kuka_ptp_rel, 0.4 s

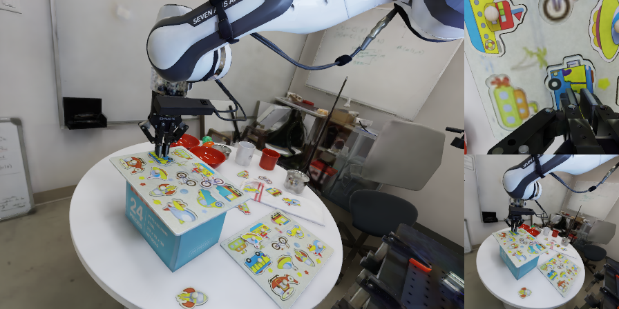R joints 17 58 -3 -69 2 126 24, 733 192 189, 0 -1 -100, 16 99 -1, 11. Camera 254 499 485, 56 -72 -42, -69 -68 24

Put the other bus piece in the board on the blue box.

PTP_REL {A1 -0.03, A2 1.17, A3 0.02, A4 0.78, A5 0.03, A6 0.37, A7 0.01}
GRIP(0.5)
